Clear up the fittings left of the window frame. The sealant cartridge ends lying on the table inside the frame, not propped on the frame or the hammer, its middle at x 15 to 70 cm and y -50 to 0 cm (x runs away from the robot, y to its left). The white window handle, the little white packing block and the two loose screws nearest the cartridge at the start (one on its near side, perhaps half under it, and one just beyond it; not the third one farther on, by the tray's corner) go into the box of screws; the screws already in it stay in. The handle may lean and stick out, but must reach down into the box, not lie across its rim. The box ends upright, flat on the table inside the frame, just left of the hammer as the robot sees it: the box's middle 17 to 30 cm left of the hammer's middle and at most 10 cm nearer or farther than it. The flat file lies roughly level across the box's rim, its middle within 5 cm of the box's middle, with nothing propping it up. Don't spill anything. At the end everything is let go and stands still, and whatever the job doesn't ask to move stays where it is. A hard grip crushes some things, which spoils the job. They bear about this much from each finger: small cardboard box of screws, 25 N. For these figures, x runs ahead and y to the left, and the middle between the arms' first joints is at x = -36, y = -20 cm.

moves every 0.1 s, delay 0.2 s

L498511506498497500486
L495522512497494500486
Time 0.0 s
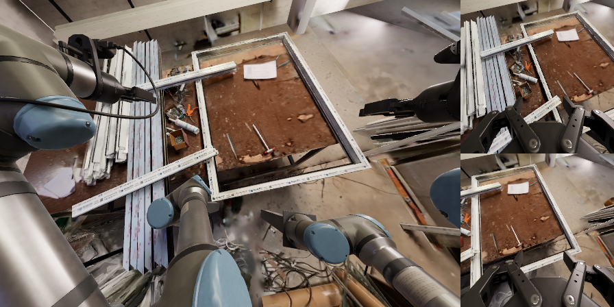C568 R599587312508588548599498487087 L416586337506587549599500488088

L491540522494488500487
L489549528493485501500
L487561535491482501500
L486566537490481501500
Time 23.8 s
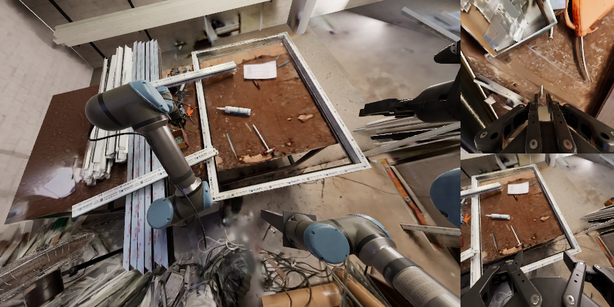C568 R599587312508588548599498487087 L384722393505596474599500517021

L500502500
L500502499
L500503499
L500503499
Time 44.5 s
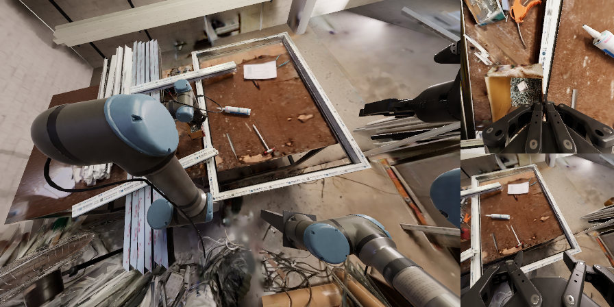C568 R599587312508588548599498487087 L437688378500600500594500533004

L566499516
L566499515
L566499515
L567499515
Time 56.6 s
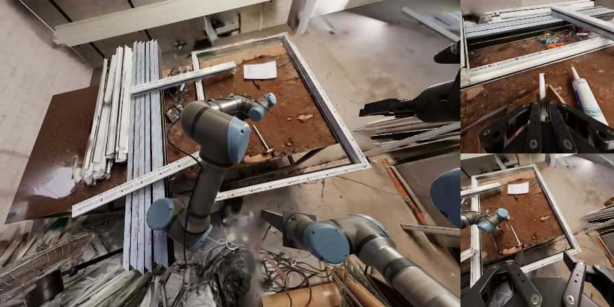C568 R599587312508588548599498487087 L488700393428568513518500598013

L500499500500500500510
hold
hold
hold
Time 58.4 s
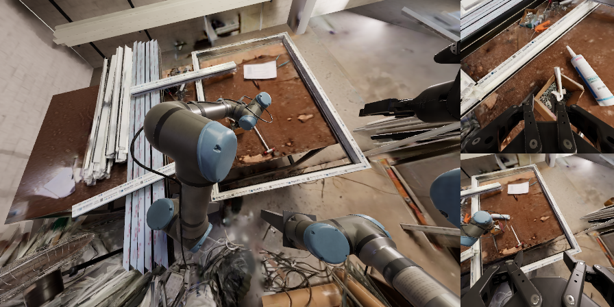C568 R599587312508588548599498487087 L491692377454587519555511583040

L491513460484529481500
L491521461484528481500
L491527461485527482500
L493543470488521487500
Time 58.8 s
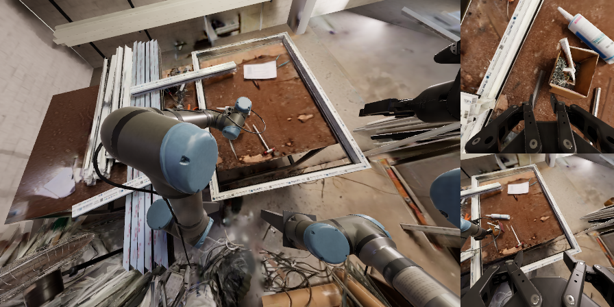C568 R599587312508588548599498487087 L488697363482598512583509555040

L496554479492515491500
L498555491496506496500
L499547496499502498500
L500531500
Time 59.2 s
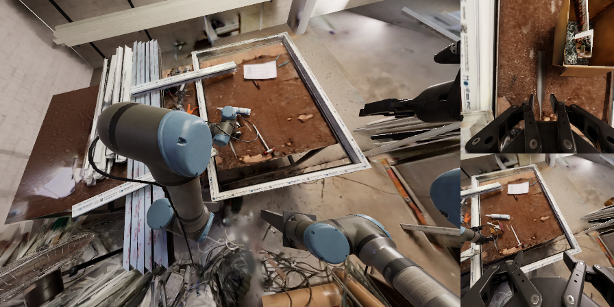C568 R599587312508588548599498487087 L485712353499600501595501532040

L500522499
L500509499
L500504499
hold
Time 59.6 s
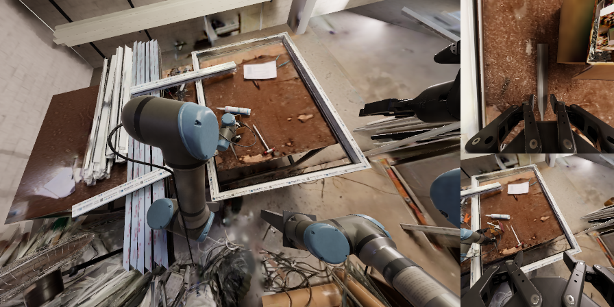C568 R599587312508588548599498487087 L485723352500600500595500532040

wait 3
L500502500
L500503501
L500503501
L500502502
L500502502
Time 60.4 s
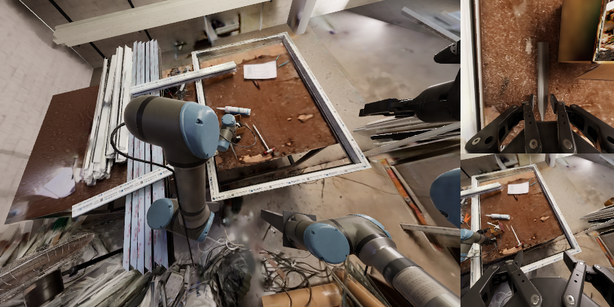C568 R599587312508588548599498487087 L485724352500600500595500532040

L500502502
L500502501
L500502501
L500503501
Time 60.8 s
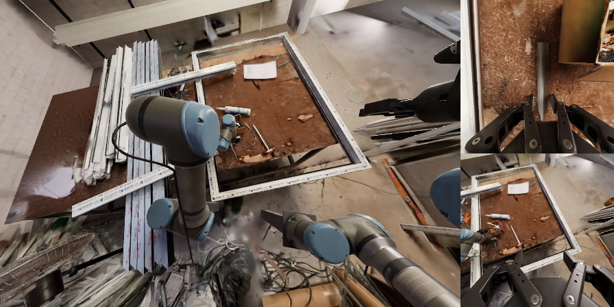C568 R599587312508588548599498487087 L485725352500600500595500532040

L500503501
L500503501
L500502501
hold
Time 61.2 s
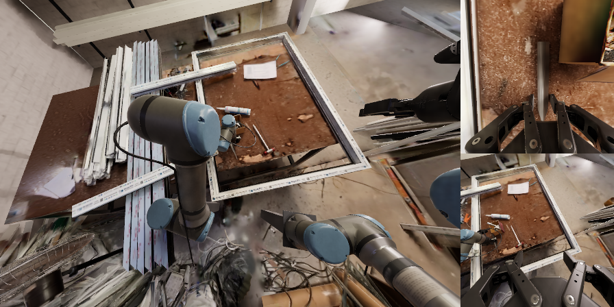C568 R599587312508588548599498487087 L485726352500600500595500532040

L500501501
L500501501
L500502501
hold
L500502500
hold
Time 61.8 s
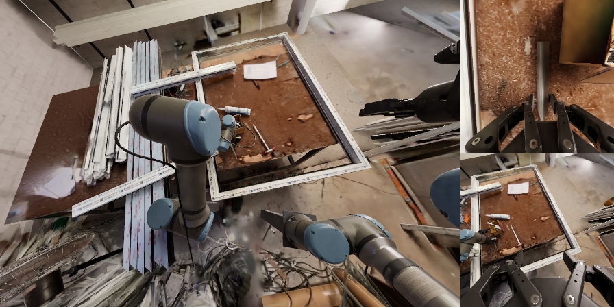C568 R599587312508588548599498487087 L485726353500600500595500532040

L500502500
hold
L500502500
L500500500
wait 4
L500501501500500500460
L500500501500500500460
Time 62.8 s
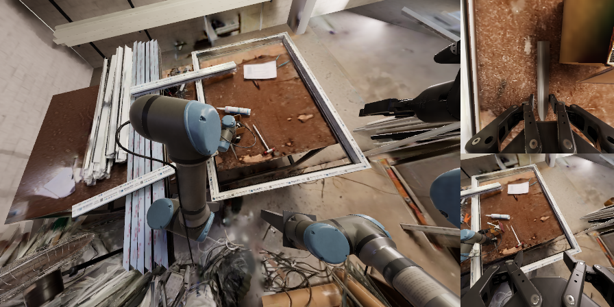C568 R599587312508588548599498487087 L485727353500600500595500532040

L500500501500500500461
L500501499500500500475
L500501499500500500475
L500501499500500500475
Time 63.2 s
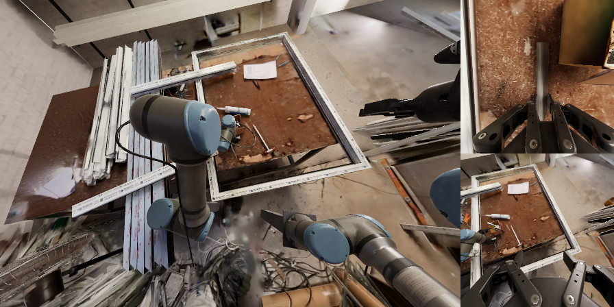C568 R599587312508588548599498487087 L485727353500600501595500532025

L500500500
L500500500
hold
hold
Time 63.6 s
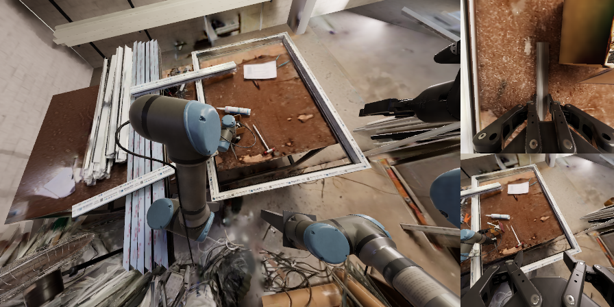C568 R599587312508588548599498487087 L485726353500600501595500532025

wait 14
L500488500
L500475500
L500454500
L500444500
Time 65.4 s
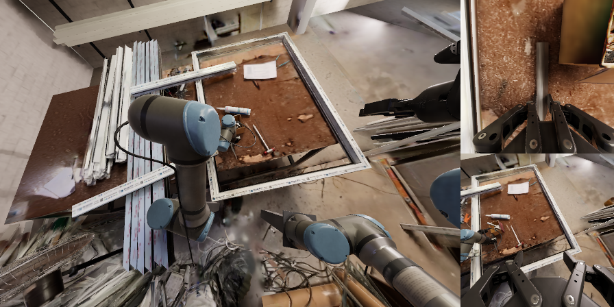C568 R599587312508588548599498487087 L485724353500600500595500532025

L501431504500505500490
L503427509500511500490
L505436519500523500490
L507450524501532500490
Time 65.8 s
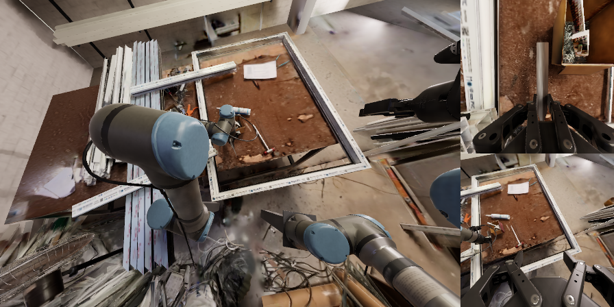C568 R599587312508588548599498487087 L485703353500600500596500529025

L508469528500539500490
L509476528500539500490
L509486529500539500490
L509490529500539500490
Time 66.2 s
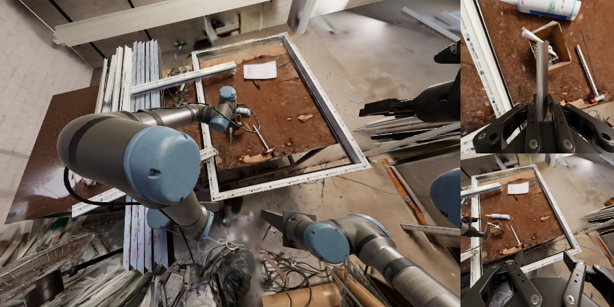C568 R599587312508588548599498487087 L487686362500600500599500489025

L509494529500540500490
L509495528500539500490
L508497528500539500490
L508499528500539500490
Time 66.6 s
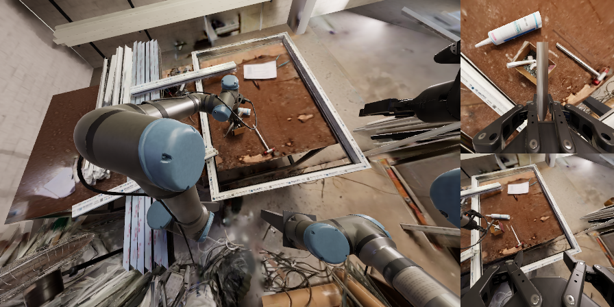C568 R599587312508588548599498487087 L490682372501600500582500443025

L508505526500536500490
L507512523500532500490
L505526515499520500490
L503537509500511500490
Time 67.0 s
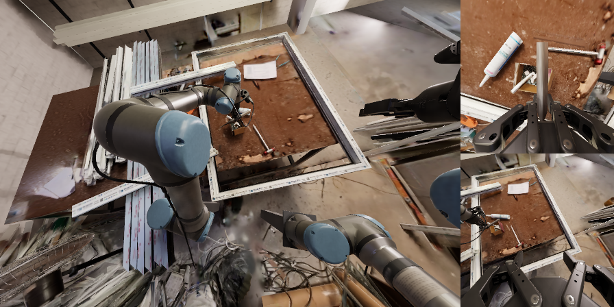C568 R599587312508588548599498487087 L493682382501600500547500412025

L501534502500503500490
L500525500
L500511500
L500506500
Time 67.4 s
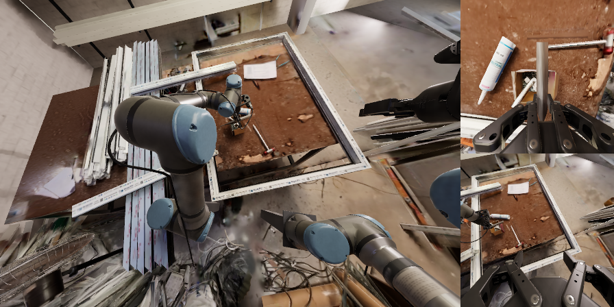C568 R599587312508588548599498487087 L494692385501600500534500406025

hold
hold
L500507500
L500512500
L500516500
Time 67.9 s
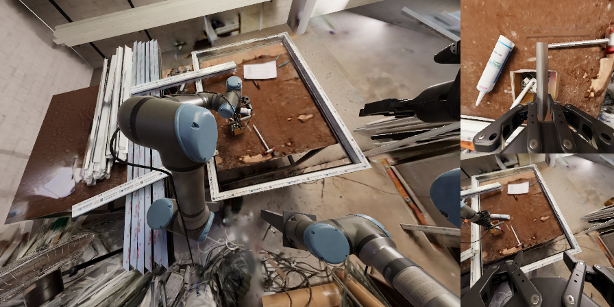C568 R599587312508588548599498487087 L494695385501600500534500406025

L500517499
L500514499
L500511500
L500506500500500500514
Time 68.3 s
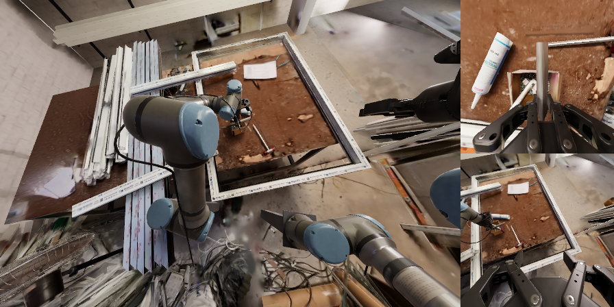C568 R599587312508588548599498487087 L494700385501600500534500406025

L500503500500500500512
L500500500500500500512
L500500499500500500505
hold
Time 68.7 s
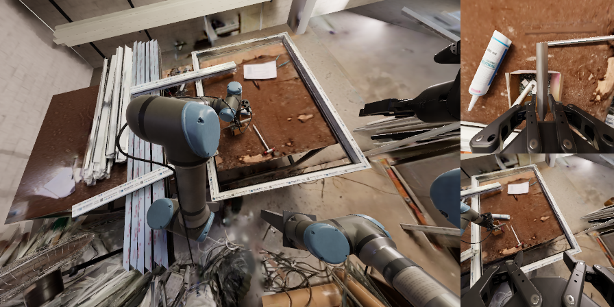C568 R599587312508588548599498487087 L494702385501600500534500406035

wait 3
L500489500
L500478500
L496460499500500500540
L493451498500500500540
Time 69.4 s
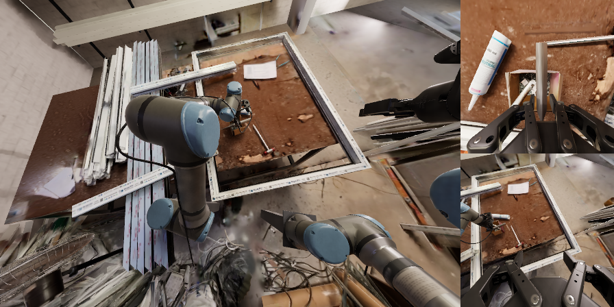C568 R599587312508588548599498487087 L494700385501600500534499406037

L484445495500500500540
L477446493500500500536
L476455493500500500523
L480464494500500500510
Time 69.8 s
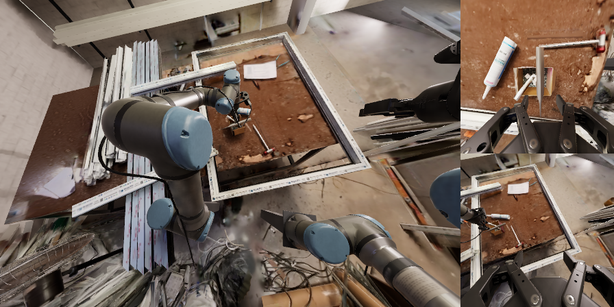C568 R599587312508588548599498487087 L491683383501600500534499406071

L488478496
L491485497
L496494499
L497498499
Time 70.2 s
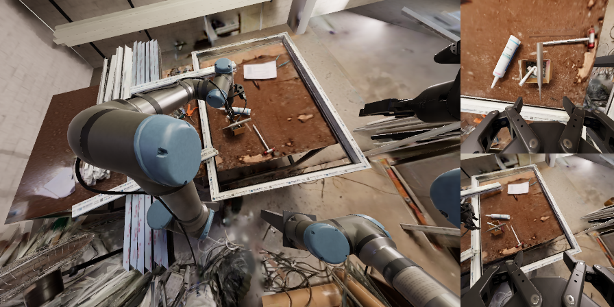C568 R599587312508588548599498487087 L485670381501600500534500406087

hold
hold
hold
hold
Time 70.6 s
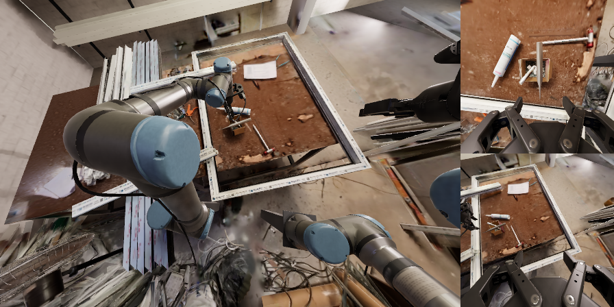C568 R599587312508588548599498487087 L484669381501600500534499406087

hold
hold
hold
hold
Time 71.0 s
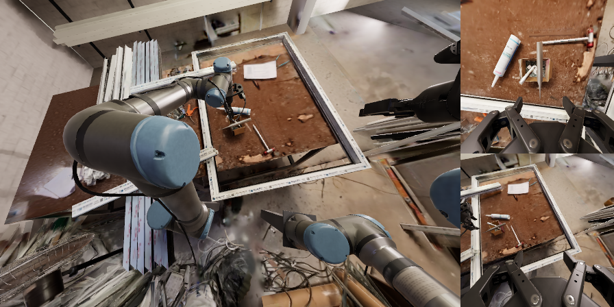C568 R599587312508588548599498487087 L484669381501600500534499406087

hold
hold
hold
hold
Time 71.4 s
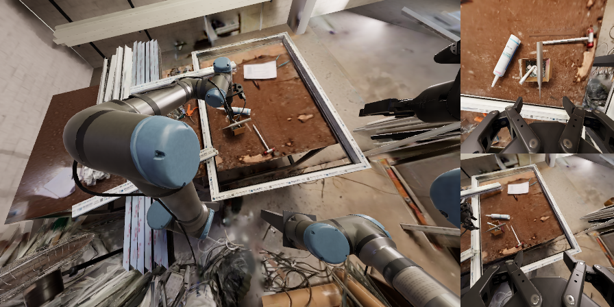C568 R599587312508588548599498487087 L484669381501600500534499406087

hold
hold
hold
hold
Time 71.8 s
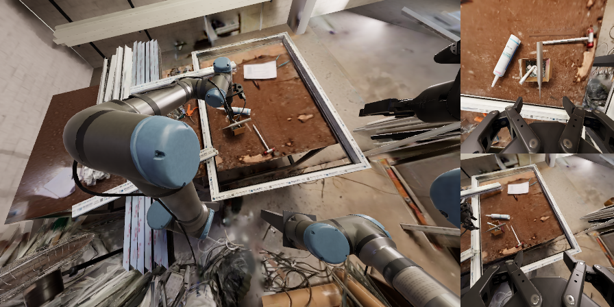C568 R599587312508588548599498487087 L484669381501600500534499406087

done
